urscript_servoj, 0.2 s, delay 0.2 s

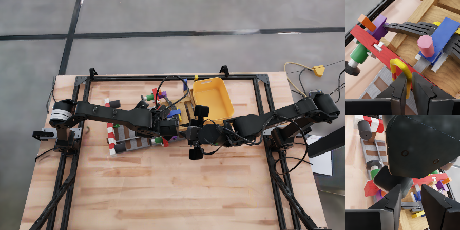R joints 13 85 65 -20 33 -8, -3 -38 232, 38 77 -52, 88 -14 45, 19. L joints -2 114 89 -57 -41 -44, 99 55 137, 65 -15 -74, -56 -75 -35, 6. Camera -315 -10 1017, 43 1 -90, -1 -100 -1
servoj([0.2235, 1.4877, 1.1412, -0.3434, 0.5752, -0.1313]) # right
rq_move(194) # right
servoj([-0.0409, 1.9817, 1.5557, -0.9922, -0.7176, -0.7656]) # left
rq_move(237) # left

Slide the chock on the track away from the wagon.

rq_move(191) # right
servoj([-0.0409, 1.9817, 1.5584, -0.9944, -0.7178, -0.7656]) # left
rq_move(189) # left
